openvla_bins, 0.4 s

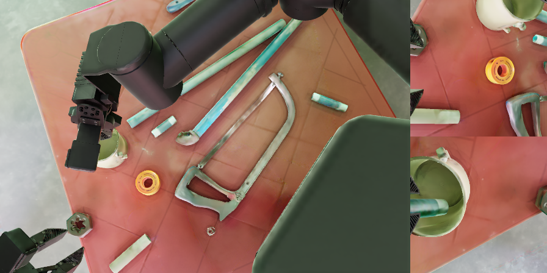R -245 -10 732, -28 30 91, -95 -19 -24, 21. L -266 212 655, 33 -13 93, 75 64 -18, 46. Camera 836, 0 -28 -96

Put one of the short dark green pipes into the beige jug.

125 138 145 129 131 120 34 129 130 128 127 130 132 109
